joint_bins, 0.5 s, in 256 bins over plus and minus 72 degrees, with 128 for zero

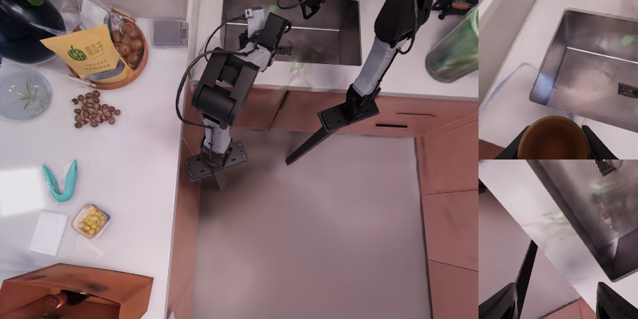R joints 9 105 94 -80 0 -24, 334 -201 304, 0 -1 -100, 54 -84 1, 56. L joints -47 96 52 -5 -32 -29, 342 10 246, 76 -5 -64, -10 -99 -3, 34. Camera -173 271 1036, 17 -11 -98, -35 -93 4

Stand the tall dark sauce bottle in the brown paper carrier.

128 128 128 128 128 128 149 130 112 129 115 120 121 0
